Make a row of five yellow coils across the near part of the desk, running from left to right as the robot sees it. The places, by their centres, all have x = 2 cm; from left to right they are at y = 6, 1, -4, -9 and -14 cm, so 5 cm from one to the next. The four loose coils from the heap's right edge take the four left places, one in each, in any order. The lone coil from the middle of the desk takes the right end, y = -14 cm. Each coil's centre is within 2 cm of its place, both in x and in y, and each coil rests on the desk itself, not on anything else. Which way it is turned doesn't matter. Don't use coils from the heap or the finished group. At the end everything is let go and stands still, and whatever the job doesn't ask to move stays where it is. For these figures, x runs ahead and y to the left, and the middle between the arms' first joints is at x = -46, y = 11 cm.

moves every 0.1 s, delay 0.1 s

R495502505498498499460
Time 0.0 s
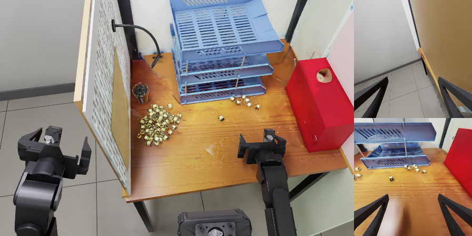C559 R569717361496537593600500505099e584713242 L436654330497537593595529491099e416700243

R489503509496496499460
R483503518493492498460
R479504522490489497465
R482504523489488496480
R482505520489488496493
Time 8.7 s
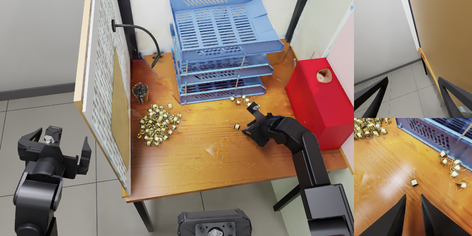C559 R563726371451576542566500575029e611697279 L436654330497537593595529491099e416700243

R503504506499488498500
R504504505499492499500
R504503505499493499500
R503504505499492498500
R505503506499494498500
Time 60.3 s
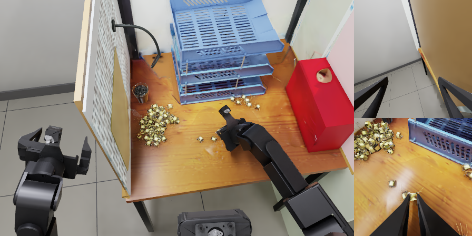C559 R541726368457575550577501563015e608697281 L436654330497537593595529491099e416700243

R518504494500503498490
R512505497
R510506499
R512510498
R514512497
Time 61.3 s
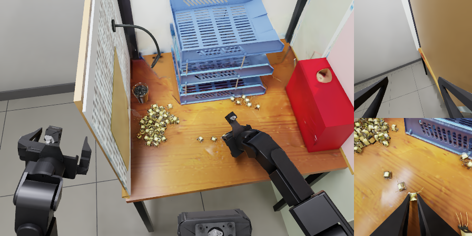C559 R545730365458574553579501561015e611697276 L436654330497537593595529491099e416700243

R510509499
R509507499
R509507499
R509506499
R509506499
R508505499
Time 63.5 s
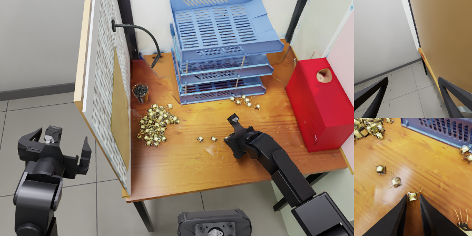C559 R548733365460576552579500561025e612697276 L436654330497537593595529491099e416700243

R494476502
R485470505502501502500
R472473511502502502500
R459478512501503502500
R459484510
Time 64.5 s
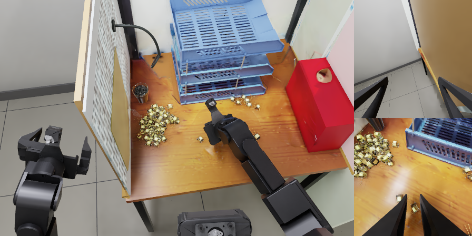C559 R529722372469579553586500551025e593700288 L436654330497537593595529491099e416700243

R470499510496506498500
R454494513497506499500
R449493512497505500500
R456497514496506500500
R463500516496506498500
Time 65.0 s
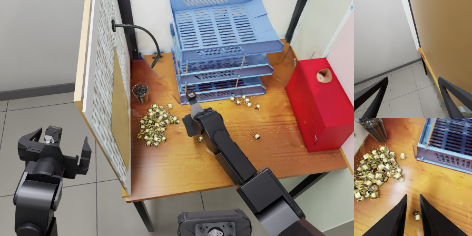C559 R514722378477583552592500540025e576699296 L436654330497537593595529491099e416700243

R466501521496505498500
R470503522496504499500
R477503521497504499500
R485503513498503499500
R488503511498502499500e490484516
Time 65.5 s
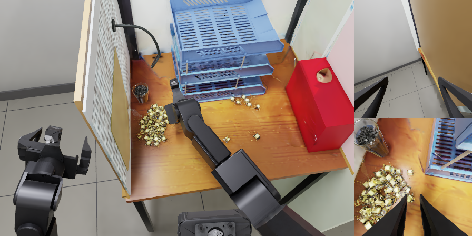C559 R503723388484586549595500531025e562693306 L436654330497537593595529491099e416700243

R489502512e492483517
R490499513500500498500
R492500509
R488501505498501500500
R488498503
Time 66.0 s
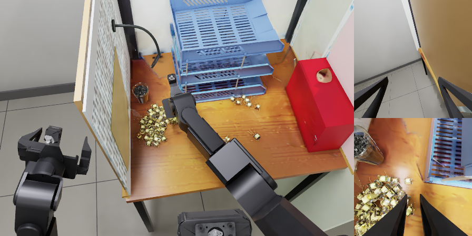C559 R502725394488587548596498528025e558687312 L436654330497537593595529491099e416700243

R489496504e495488510
R490497505e497488511
R493497508
R496499507
R495500502
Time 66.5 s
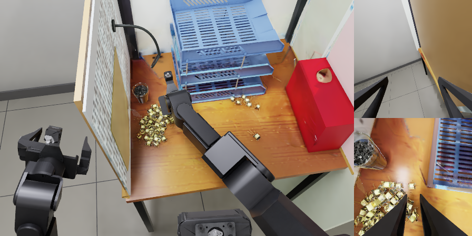C559 R499725396488587548596498527025e556683316 L436654330497537593595529491099e416700243

R493498499
R491496499
R491495499
R492495499
R495497500
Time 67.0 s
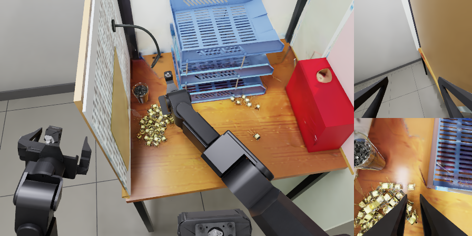C559 R498725397488587548596498527025e556682316 L436654330497537593595529491099e416700243

R498499500
hold
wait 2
Re506490509
Re512480517
R508498504503500496500e516472523
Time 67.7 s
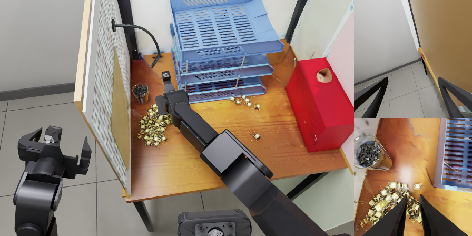C559 R494724395485587546596503527025e555680318 L436654330497537593595529491099e416700243

R514501505501502498500e518470523
R510500504502500496500e512466522
R502497501e505462522
R505497503502501497500e503458523
R511503502500502498500e504463519
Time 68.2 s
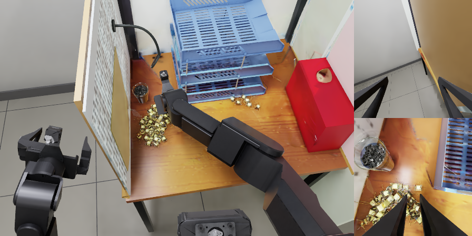C559 R494723396485587547596501529025e559668326 L436654330497537593595529491099e416700243

R514507501499503498500
R510504501
R505502500e500478510
R504502500e499478510
R506501501
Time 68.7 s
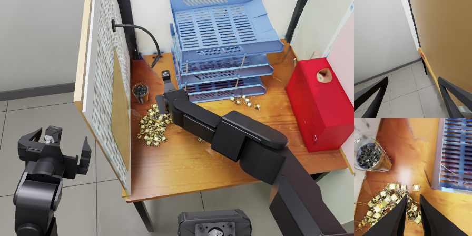C559 R496724397486587548596501528025e560663329 L436654330497537593595529491099e416700243

R505505499
R502506497
R501505497
hold
hold
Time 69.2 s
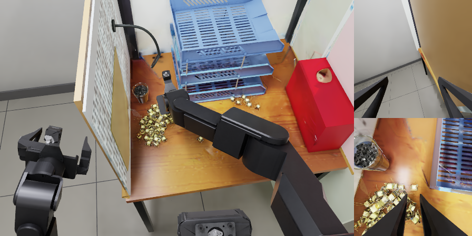C559 R497724396487587548596499527025e560660330 L436654330497537593595529491099e416700243

R501499501
hold
hold
hold
hold
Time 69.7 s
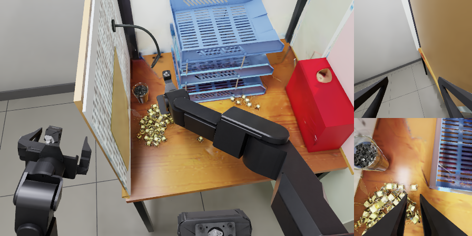C559 R497724397487587548596499527025e560660330 L436654330497537593595529491099e416700243

hold
R499502503
R498504505
R499506507
R498507506
R493506503
R492507502
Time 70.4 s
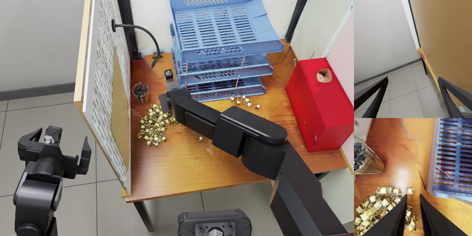C559 R498726399488587548596499527025e559659330 L436654330497537593595529491099e416700243

R494509502
R496510502
R497508499
R496508498
R495509498
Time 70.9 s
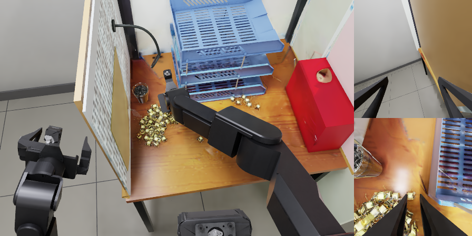C559 R498728401488587549596498527025e556659330 L436654330497537593595529491099e416700243

R495509497
R495510496
R495512496
R495512495
R495509494
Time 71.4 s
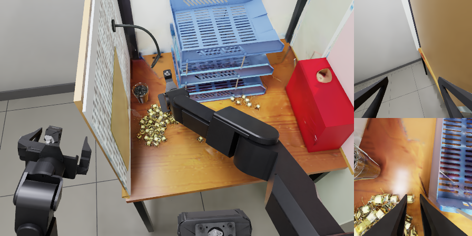C559 R498730403488586549596498527025e554659330 L436654330497537593595529491099e416700243

R495507494
R495507494
R495507494
R495507494
R496507494
R497506494
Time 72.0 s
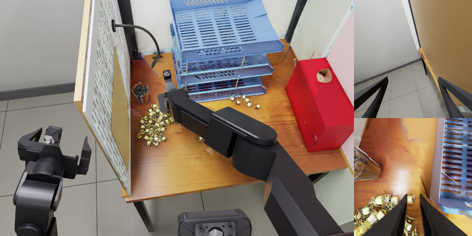C559 R497730403488586549596498526025e553660330 L436654330497537593595529491099e416700243

R499506495
R499506495
R498505495
R499505496
R498505496
R499505496
R499505496
R499505496
R499505496
R499505496
R499505496
R499505496
R499498496
R500492497
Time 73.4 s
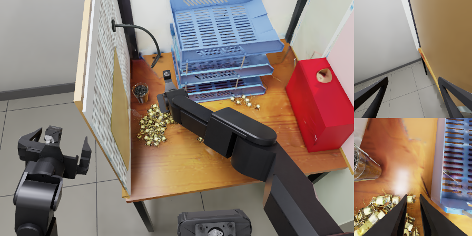C559 R497730402488586549597499526024e553660329 L436654330497537593595529491099e416700243

R499488496
R500484498
R503483501
R505484503503500500500
R504487505503499500500
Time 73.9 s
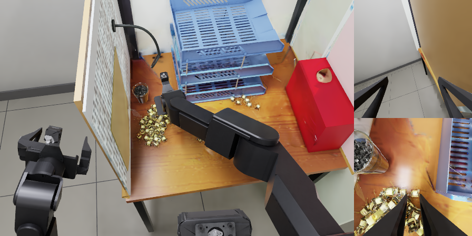C559 R495729398487588546597501526024e555660330 L436654330497537593595529491099e416700243

R504489506503499500500
R507491508
R507491508
R507491508
R507491508
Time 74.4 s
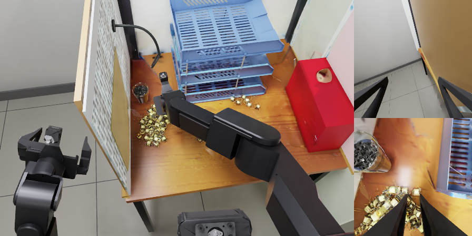C559 R494728397486588546596501527024e555660330 L436654330497537593595529491099e416700243

R506493507
R502493505
R499494503
R499496502
R500498501
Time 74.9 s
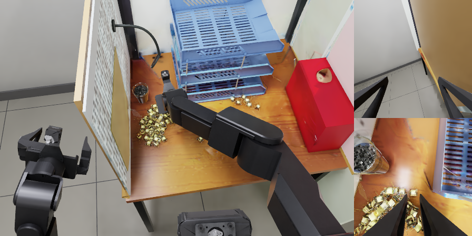C559 R495726398486587547596500527024e557660330 L436654330497537593595529491099e416700243

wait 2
R500501502
R500504503
R500505503
R501507504
R498507502
R496507500
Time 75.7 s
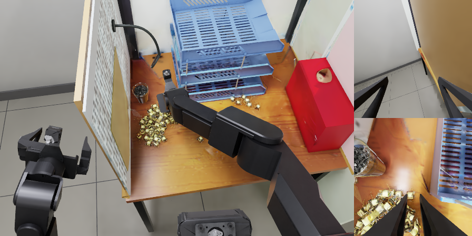C559 R497727400487587548596500526024e557659330 L436654330497537593595529491099e416700243

R495505498
R496505498
R496504497
R496504497
R495503497
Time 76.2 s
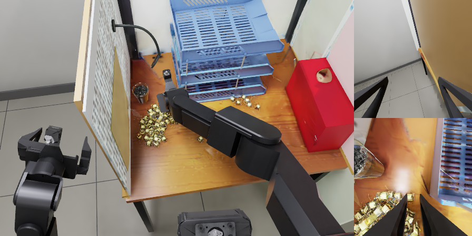C559 R497728401487587548596499526024e555659330 L436654330497537593595529491099e416700243

R495503497
R496502498
R499502498
R501503499
R501503499
R501502499
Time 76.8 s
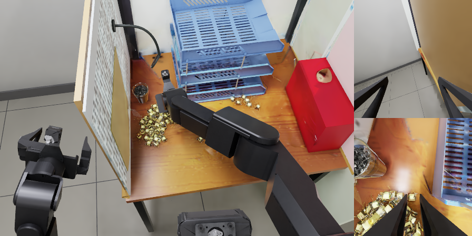C559 R496728401487587548596499526024e554659330 L436654330497537593595529491099e416700243

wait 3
R498500499
R497501498
R496502498
R496502498
R497503499
R499505500
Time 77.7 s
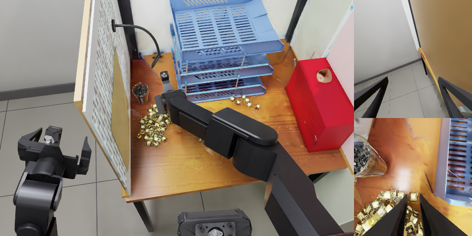C559 R495729400487587548596500527024e554660329 L436654330497537593595529491099e416700243

R500506500
R501506499
R501505499
R500504500
R500502500
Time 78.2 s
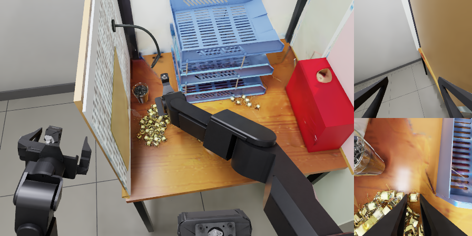C559 R495732400487587548596499527024e553661329 L436654330497537593595529491099e416700243

hold
hold
hold
hold
hold
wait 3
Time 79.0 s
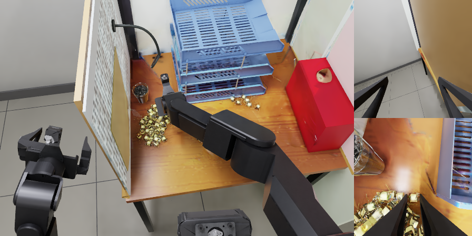C559 R495732400487587548596499527024e552661329 L436654330497537593595529491099e416700243

hold
R500500500500500500482
R500500500500500500482
R500500500500500500492
R500500500500500500493
R500500500500500500493
R500500500500500500493
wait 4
R500493498
R501485496
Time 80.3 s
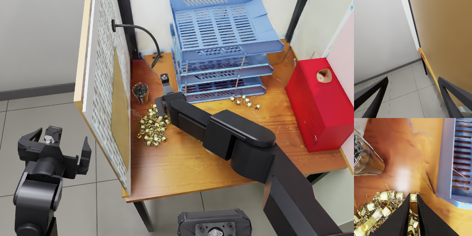C559 R495732399488587548597499526013e553661329 L436654330497537593595529491099e416700243

R502475490
R511470487
R519473482
R518479476502498500490
R513486476502497500490
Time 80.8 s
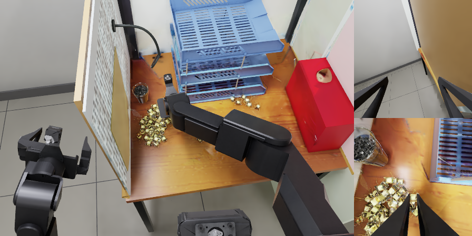C559 R499724392489588547597500524013e564661330 L436654330497537593595529491099e416700243

R517492476501497501490
R526498475
R533500476
R536501482501500499490
R535500485
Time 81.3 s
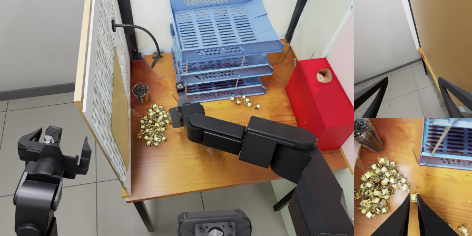C559 R509721381488587548597500525013e579663328 L436654330497537593595529491099e416700243

R538501487500500500490
R528500493
R528500494
R530498493501500500490
R541501490
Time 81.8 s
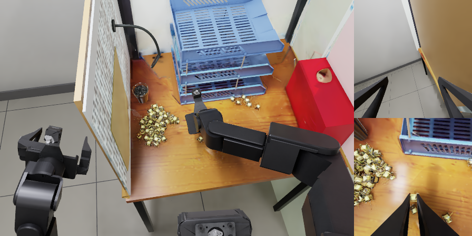C559 R522722376488587547597500525013e592664324 L436654330497537593595529491099e416700243

R533501496
R528498496501502500490
R528496494
R540499491
R535501496
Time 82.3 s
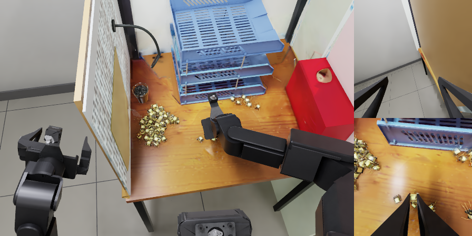C559 R536723372489587548597500524013e605664319 L436654330497537593595529491099e416700243

R530499495
R527497493501500501490
R535498492
R539503494
R528502494
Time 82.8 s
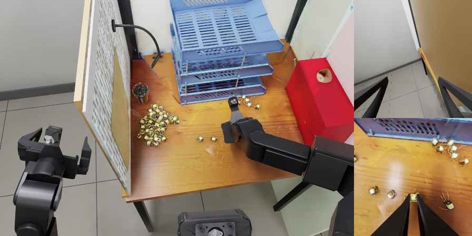C559 R551724369490587549597498522013e617662312 L436654330497537593595529491099e416700243

R523503493
R517501496
R513503498
R508505499
R511508498
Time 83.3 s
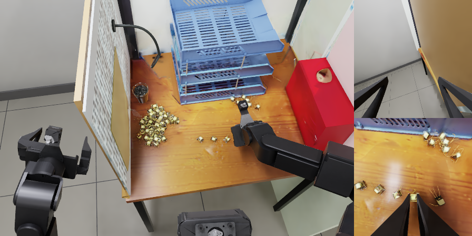C559 R557726367489587549597499523013e622662307 L436654330497537593595529491099e416700243

R513507499
R515505501
R513506502
R512507502
R511508502
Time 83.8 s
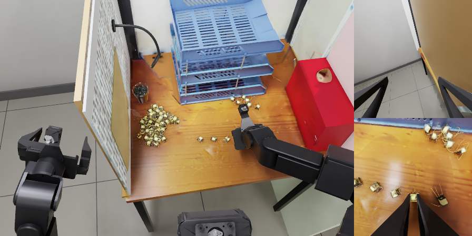C559 R558730366489587549597499524013e623663306 L436654330497537593595529491099e416700243

R509505502
R508502502
R506500502
R506499502
R506500502
R505500501
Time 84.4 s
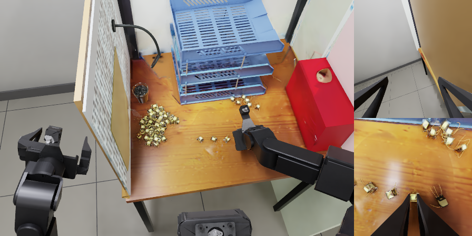C559 R559731366489587549597499523013e623664306 L436654330497537593595529491099e416700243

R504500501
R502499500
hold
hold
hold
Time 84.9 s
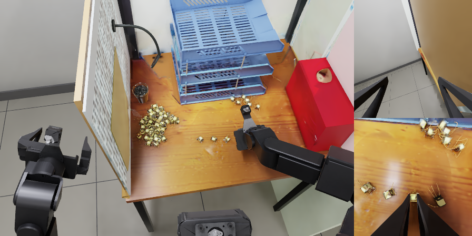C559 R560731367490587549597499522013e623663305 L436654330497537593595529491099e416700243

hold
hold
R499500500500500500517
R499500500500500500517
R499500500500500500514
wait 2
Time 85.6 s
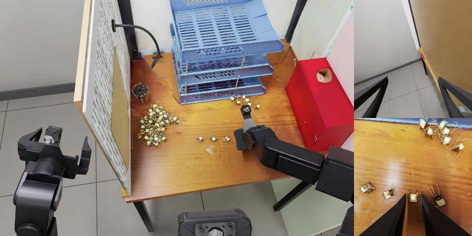C559 R560731367490587549597499522029e623663305 L436654330497537593595529491099e416700243

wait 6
R500494499
R500488498
R499477495
R502468495
R502467495
